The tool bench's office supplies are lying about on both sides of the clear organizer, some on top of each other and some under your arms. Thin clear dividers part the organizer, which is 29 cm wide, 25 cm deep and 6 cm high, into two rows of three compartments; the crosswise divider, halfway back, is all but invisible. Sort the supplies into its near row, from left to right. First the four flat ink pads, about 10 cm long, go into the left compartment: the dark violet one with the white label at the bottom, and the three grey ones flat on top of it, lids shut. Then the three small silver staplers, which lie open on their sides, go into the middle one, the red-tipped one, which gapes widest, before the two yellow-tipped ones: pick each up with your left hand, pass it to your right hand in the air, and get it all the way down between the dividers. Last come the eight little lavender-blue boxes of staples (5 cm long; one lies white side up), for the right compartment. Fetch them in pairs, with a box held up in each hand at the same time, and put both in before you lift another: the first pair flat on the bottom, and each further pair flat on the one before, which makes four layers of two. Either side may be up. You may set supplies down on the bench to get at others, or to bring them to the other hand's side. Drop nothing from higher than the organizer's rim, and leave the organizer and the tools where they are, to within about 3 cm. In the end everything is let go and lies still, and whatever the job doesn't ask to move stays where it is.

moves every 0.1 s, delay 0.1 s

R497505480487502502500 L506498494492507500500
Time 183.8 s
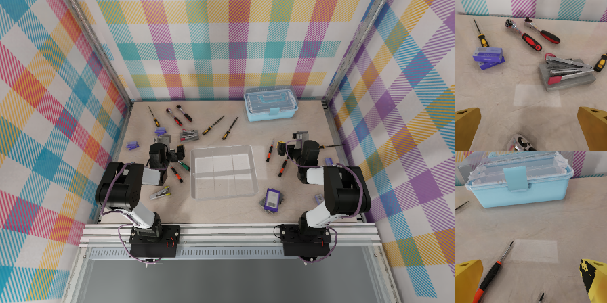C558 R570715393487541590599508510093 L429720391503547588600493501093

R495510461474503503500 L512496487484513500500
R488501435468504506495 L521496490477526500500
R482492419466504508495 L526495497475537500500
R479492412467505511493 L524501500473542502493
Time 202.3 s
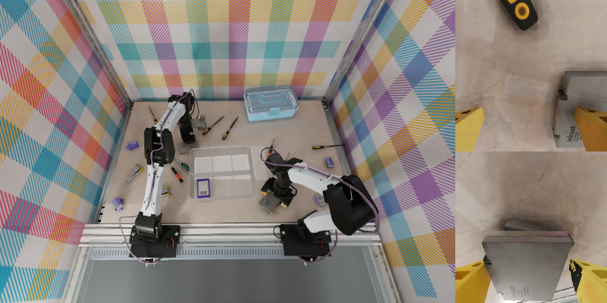C558 R547733328492599487583499444073 L447732413499600499526499404087

R500500500500500500473 L503480502506501497500
R500500499499500500486 L509457500514504487500
R500500499499500500487 L515435500523508478500
R500500499500500500487 L512434483525509471494
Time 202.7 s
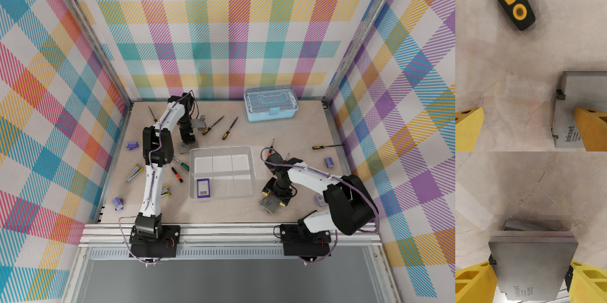C558 R547733329492599487583499444060 L447731411502600500526500403087

L504434477528508467494
R502496495501500503490 L493451475522504475494
R504493490502500506490 L489468479515501483500
R504483486501499507490 L498477494512502490500
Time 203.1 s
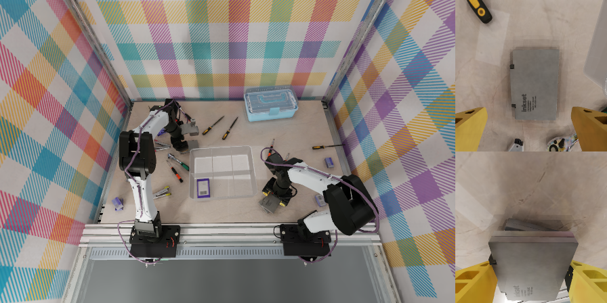C558 R546732329491599489583501444060 L442722396525596512528505404080

R505477480498498506490 L505479499509504492500
R505462479498498505490 L508474504510505494500
R503446481499499506490 L507472505510504494500
R480441496502495506490 L506473504509504495500
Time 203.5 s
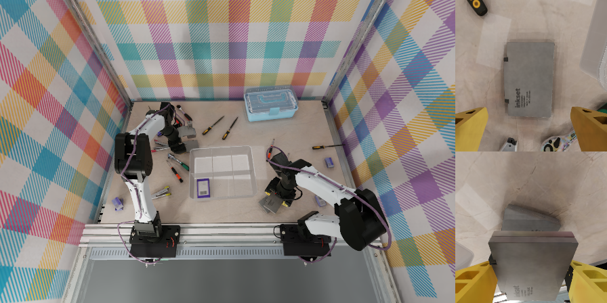C558 R548722327487599494583508444060 L442723395527596512528505404080

R459447506503491504490 L506473503509504495500
R437471510500485501490 L505475502508503496500
R426489515499483499490 L503480502506502497500
R429500511496481496490 L501488501504501498500
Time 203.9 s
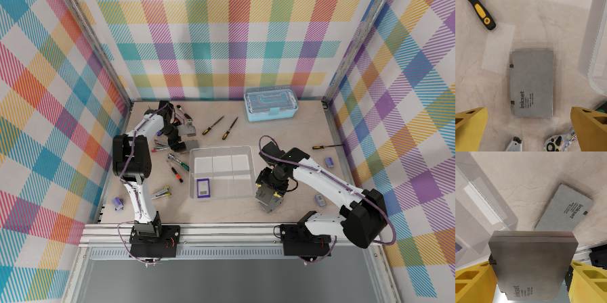C558 R532708331484599497589513457060 L444718396531594517525509404080

R433501509496478494490 L499497500
R435498508496478494490 L499502499
R438497506495477492490
R440498506495476491490
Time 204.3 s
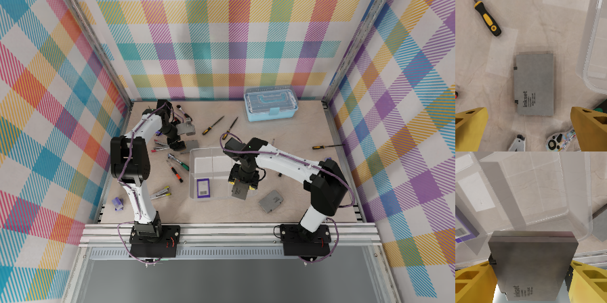C558 R507709336490599489597508477060 L444717396532593519525511404080

R442499505495476490490
R444505506496477492490
R445511507497479493490
R455515508499485497490
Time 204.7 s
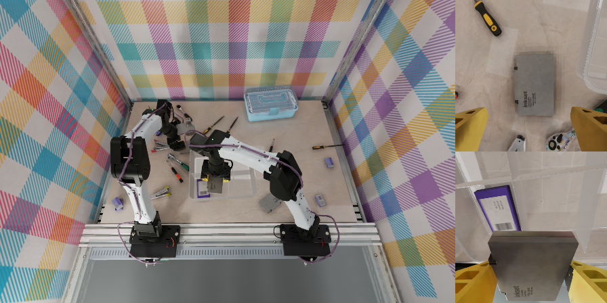C558 R477709342494599487600506501060 L444717396532593519525511404080

R463517508501490500490
R487511502500494498490
R499505499499496497490
R507503496499497496490
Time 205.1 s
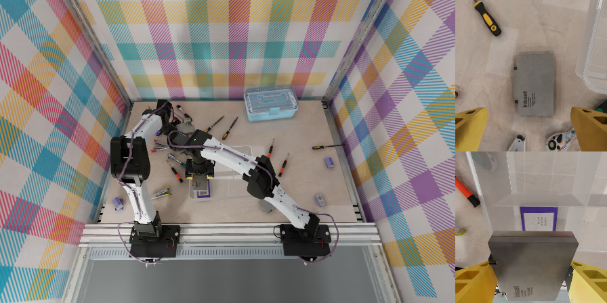C558 R466713345492599489599509507060 L444717396532593519525511404080

R507503496499497496490
R506505496499497496490
R506504496499497497490
R504504497499497497490
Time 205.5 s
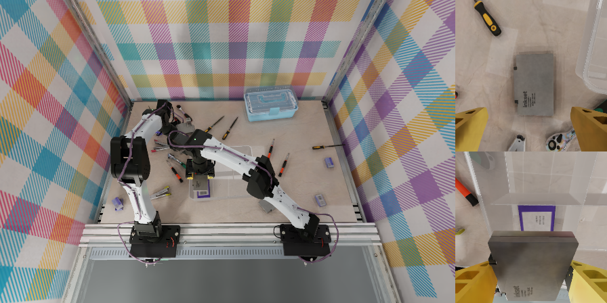C558 R467713345493599489599508508060 L444717396532593519525511404080

R503504497499498498490
R502504498
R501503499
R501503500
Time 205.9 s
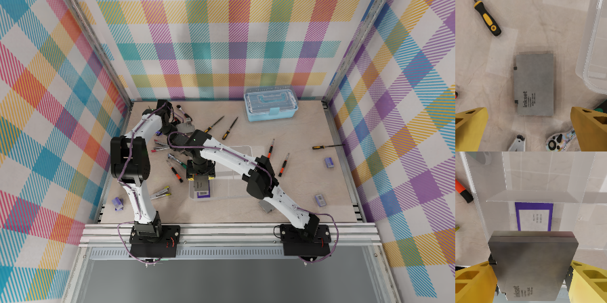C558 R467713344495599488599506510060 L444717396532593519525511404080

R501503500
R501503500
R500502500
hold
hold
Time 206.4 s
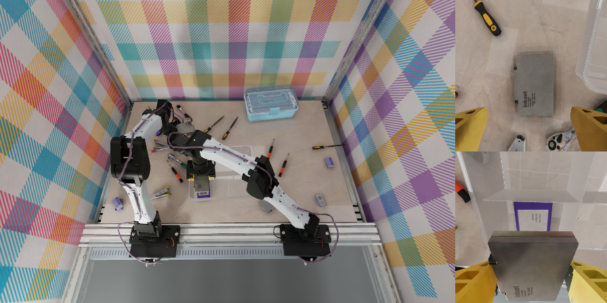C558 R468714344496599488599506510060 L444717396532593519525511404080

hold
hold
hold
R496508502500503500490 L498513501496498502500
R492518503500505500490 L497527500493496503500
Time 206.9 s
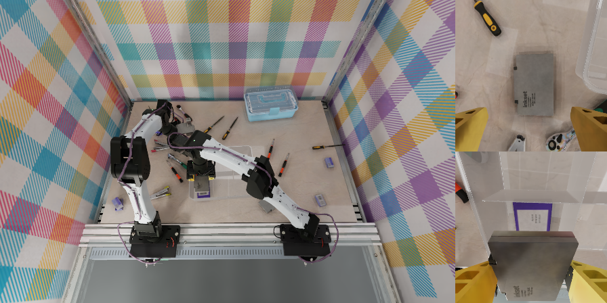C558 R468714344496599487599505510060 L444717396532593519525511404080

R493524503499504498490 L495538502491496504500
R494527502499503497490 L494550502488495505500
R497524501498501497490 L495549502489497504500
R498518500499500497490 L498540503491499503500
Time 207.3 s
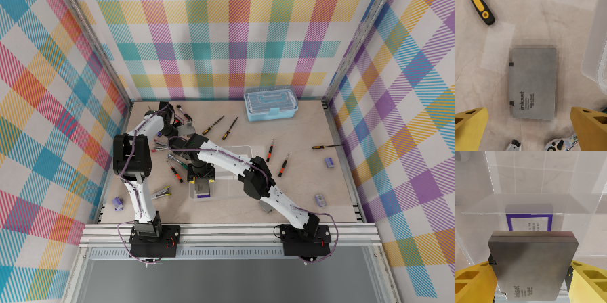C558 R468723344502599484600499509060 L443726396529595512528504404080

R497507501 L500529503494501501500
R497502501 L501526501494501500500
R498501501500501501514 L501521502495501500500
R498501501500501501506 L501516502496501500500
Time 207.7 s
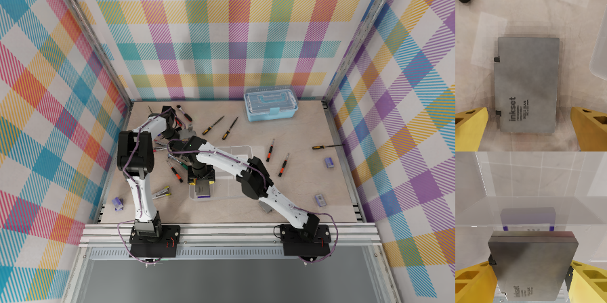C558 R468725344503599484600499509061 L442731395528596508528500404080

R498501501 L501512503
R499504501 L501511504
R498504501 L501511504
R498504501 L501511504
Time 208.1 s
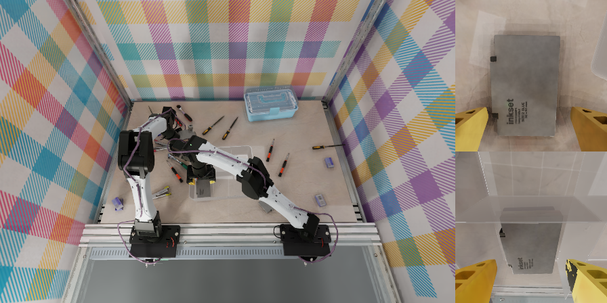C558 R468724344502599484600499509066 L442732395528596508528500404080

R498503501 L501510502
R495503503501502502500 L501506500
R491504505502503503500 L501502500
R492493504502503505500
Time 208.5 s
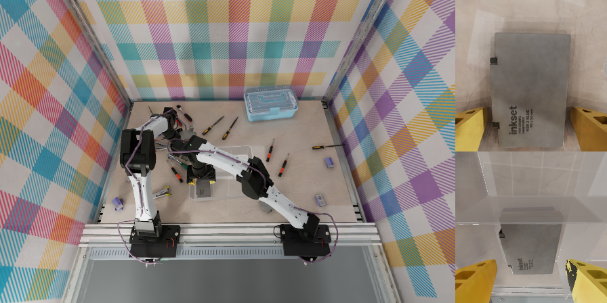C558 R468724344502599484600499509066 L442734396528596506528498404080

R494483503503503506500
R491468507505505511500 L501501498
R488453510507508517500 L501501498
R508443509509517520500 L501501498
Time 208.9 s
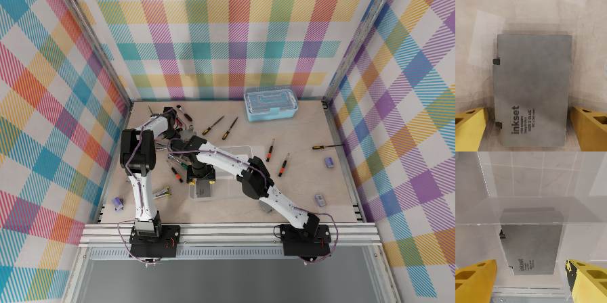C558 R467724344500599485600501507066 L443734397528596507528499404080

R528433504509525523500 L501501498
R554439498508531520500 L501501498
R563451499507535517500 L501500498
R568470497506535512506 L501500498
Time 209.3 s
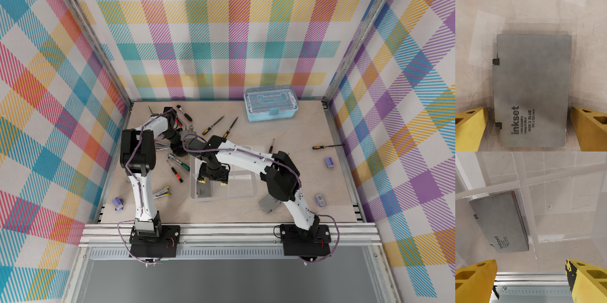C558 R487712340489599491598509483065 L443734397528596507528499404080

R571483493504535509506 L500500498
R573486490504534507505
R574484490505534507500 L500500498
R574484490506533507500
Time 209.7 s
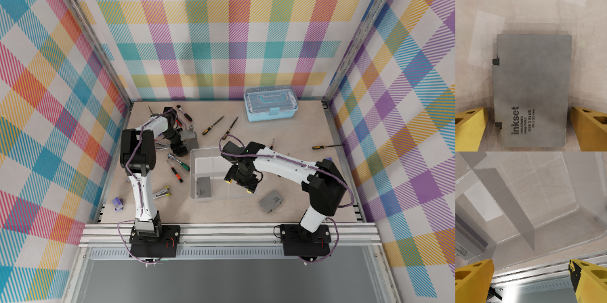C558 R514712334486599494587509451072 L443734397528596507527499404080

R577488488506532505500
R567502493508528506500
R558513497509524506500
R542519496507516503505
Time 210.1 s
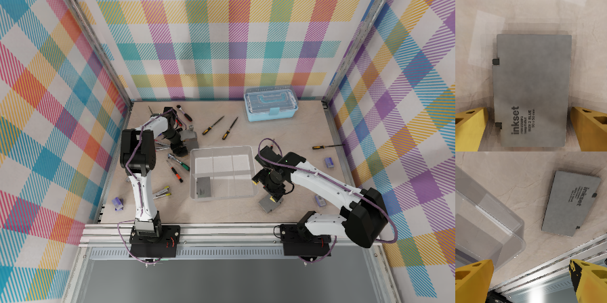C558 R538713329483598502568513428072 L443734397528596507527499404080

R529517497505510501505
R512506502506505502500
R505499506506502502500
R500494508507501503500
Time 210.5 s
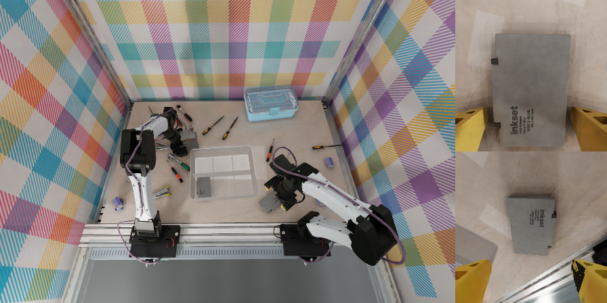C558 R546719326485599502561511422077 L442734396528596506527498404080

R499493508507501503500
R500493508507501503500
R501493506506501502500
R501494505505500502500
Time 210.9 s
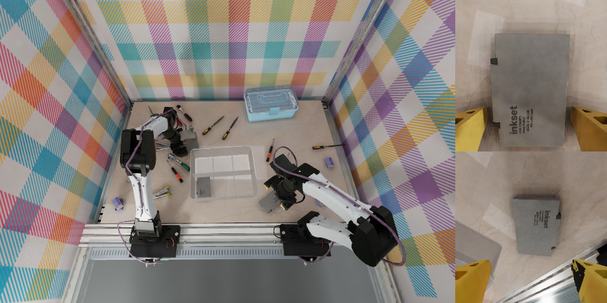C558 R545718327483598506561516422077 L443734396528596506527498404080

R501497503
hold
hold
hold
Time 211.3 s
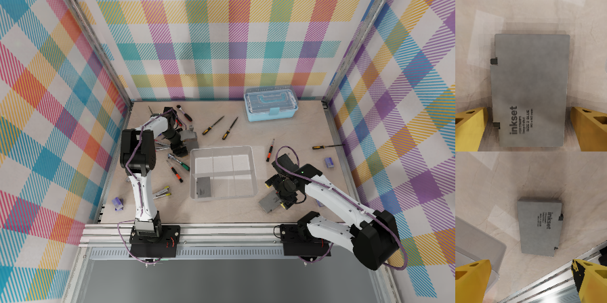C558 R546718328482598508560517422077 L443734396528596506527498404080

hold
R494508503500498504500 L500500500500500500467
R488517506499497507500 L500500500500500500467
R491528506497497507500 L500500500500500500483
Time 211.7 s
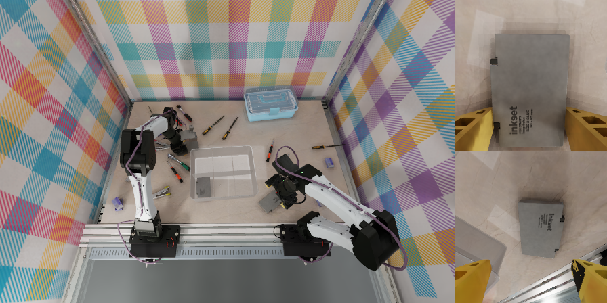C558 R546719329482598509561518423077 L443734396528596506527498404062

R493534505495498506500 L500500500500500500487
R494528505493499502500 L500500500500500500487
R492519506493499499500 L500500500500500500487
R493514505492500497500 L500493496501500499490
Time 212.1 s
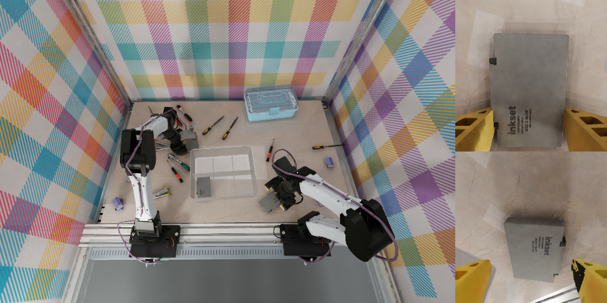C558 R547729329483598503561513421077 L443734396528596506527498404060

R495513503492501496500 L500485492502500498490
R496511502492500496500 L500469488503499497490
R497509502493500496500 L499453486504499496490
R496504503496500498500 L502430489509492497490
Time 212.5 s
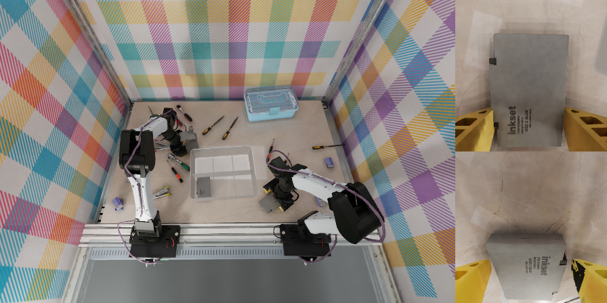C558 R548736328489599492561501421077 L443731393530595505527497404060

R495499504 L504416491513486497490
R496498504 L509429480511471498490
R496499504 L512449470507459498490
R496499504 L518477457500453497490
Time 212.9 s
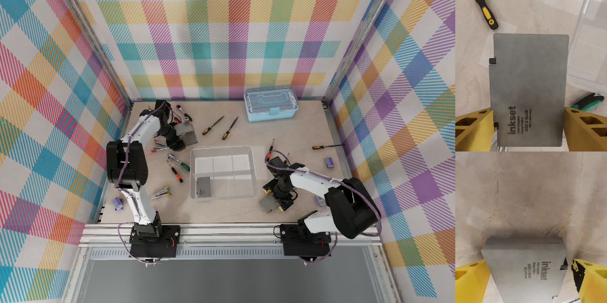C558 R548736328490599492561500421077 L445711388531593519540505409060

R495499504 L518490457498450496490
R496499503 L514493460500448496490
R497499502 L513491462502446495490
R498499500 L513488464505445494490
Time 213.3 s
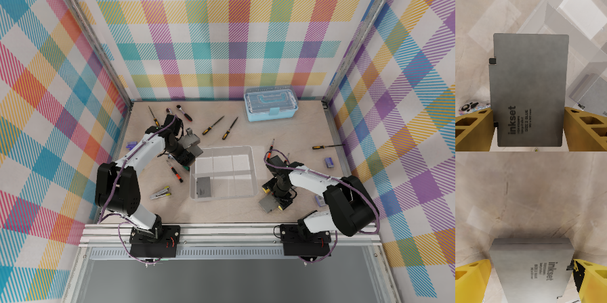C558 R547736330490599491561500421077 L454710365523596519576495435060

L512488465506444493490
L510491464508443493490
L508493463509443494490
L511498467511447493490
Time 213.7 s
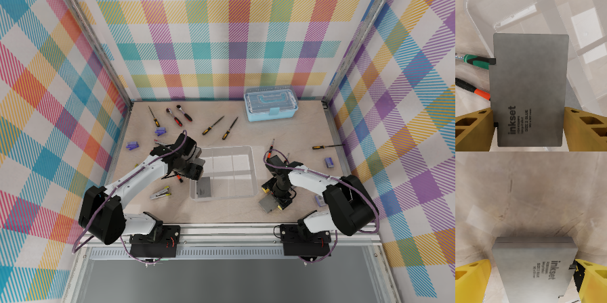C558 R546736330489599492562500421077 L461710347516595526595492471060

L514501472513450492490
L514504481512463493490
L515504489511475494490
L508498503511482495490
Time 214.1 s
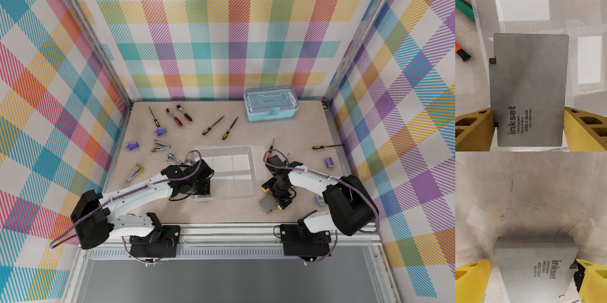C558 R546736330489599492561500421077 L468713333510594531599490498060

L504495511510487496490
L501494516510489496490
L501494516510492497490
L501494516510493498490
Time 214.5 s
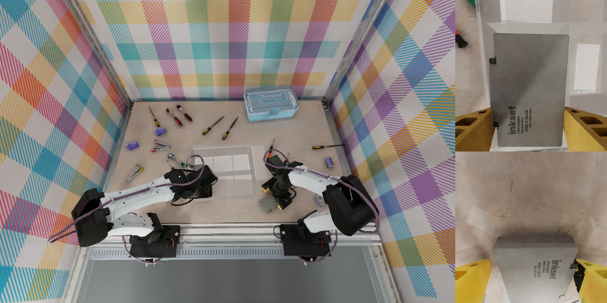C558 R546736330489599492561500421077 L469713332509594533599489504060

L501494516510494498490
L501495514509495498490
L501496510507497499490
L500496507504498499490
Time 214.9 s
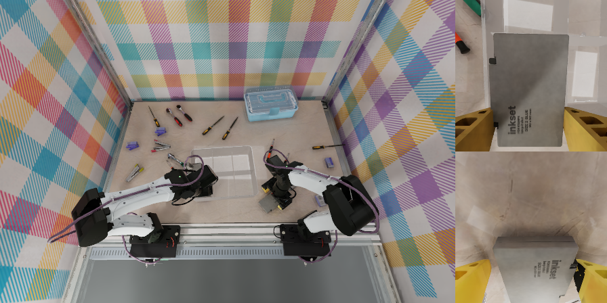C558 R546736330489599492561500421077 L469713335509592539599487509060

L500497504
L500498501
hold
hold
